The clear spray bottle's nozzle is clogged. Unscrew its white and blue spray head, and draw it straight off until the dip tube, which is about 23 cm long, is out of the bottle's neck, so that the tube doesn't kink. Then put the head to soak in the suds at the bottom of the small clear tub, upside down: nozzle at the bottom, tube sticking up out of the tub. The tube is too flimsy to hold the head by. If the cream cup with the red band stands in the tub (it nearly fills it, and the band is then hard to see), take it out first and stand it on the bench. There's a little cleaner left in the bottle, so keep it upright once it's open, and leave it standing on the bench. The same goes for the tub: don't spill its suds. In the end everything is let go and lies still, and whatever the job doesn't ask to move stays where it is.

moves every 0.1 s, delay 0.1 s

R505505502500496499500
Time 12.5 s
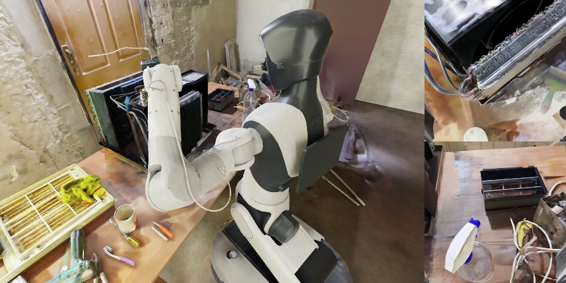C537 R569607574424528558561498580127e654655521 L449598452472559575594500535126e479601338

R510510503499492499500
R522521508498485499500e512510485
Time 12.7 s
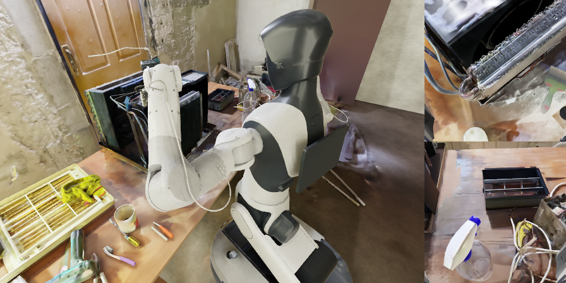C537 R570608574421529554555497583127e655656520 L449598452472559575594500535126e479601338

R529529510497479498500e517507483
R533541511496480497500
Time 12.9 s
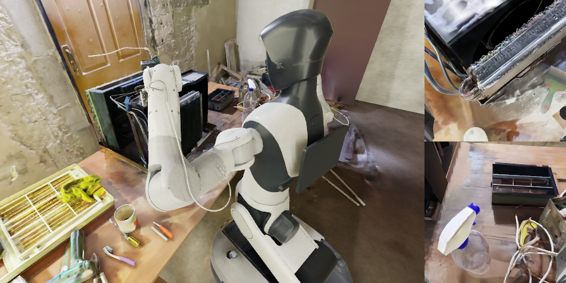C537 R575614574413530539540497592127e657658517 L449598452472559575594500535126e479601338

R529549506497480498500
R515555496497486500500e507521477
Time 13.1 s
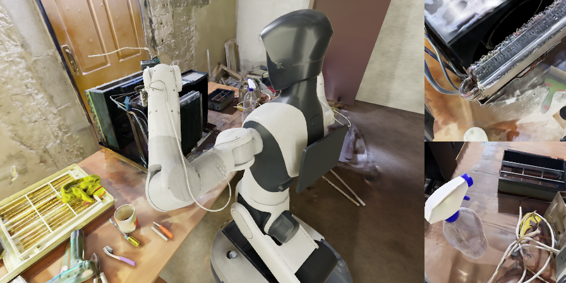C537 R581623575409533524524497597127e658662514 L449598452472559575594500535126e479601338

R505557489498493500500e509525469
R497562479499495500500
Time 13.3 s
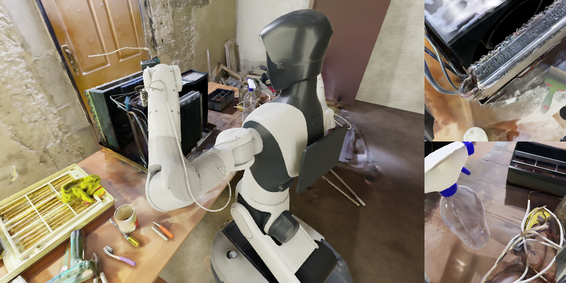C537 R582634573407533518519498598127e658667509 L449598452472559575594500535126e479601338

R493562476499497501500
R491555477e501527459
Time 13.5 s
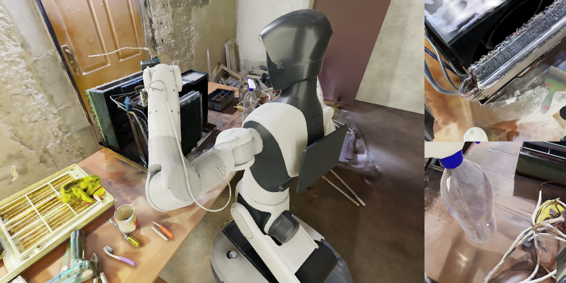C537 R581647569407532516517498599127e658674501 L449598452472559575594500535126e479601338

R492546479499499501500e507516462
R496535484
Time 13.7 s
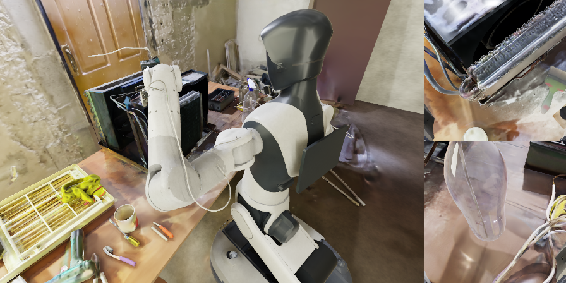C537 R579656565406531516516498599127e658678494 L449598452472559575594500535126e479601338

R497524489499499500500
R499510495e508498491
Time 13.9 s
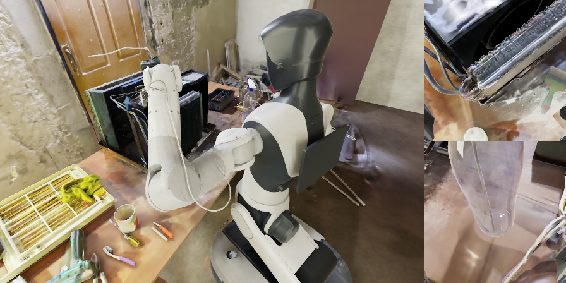C537 R578661563406531515516499599127e659680490 L449598452472559575594500535126e479601338

R500504498e510495496
R501503499
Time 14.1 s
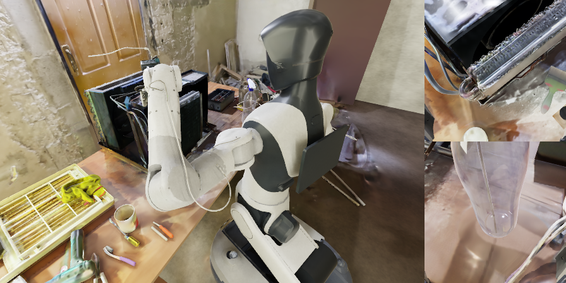C537 R578662562406531515515499599127e660680489 L449598452472559575594500535126e479601338

hold
hold
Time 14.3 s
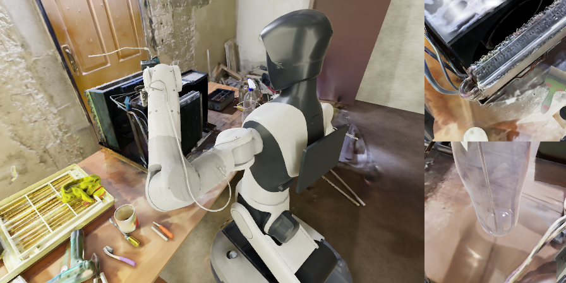C537 R578662562406531515515499599127e660679489 L449598452472559575594500535126e479601338

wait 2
R496502501501499501500
R492505501501497502500
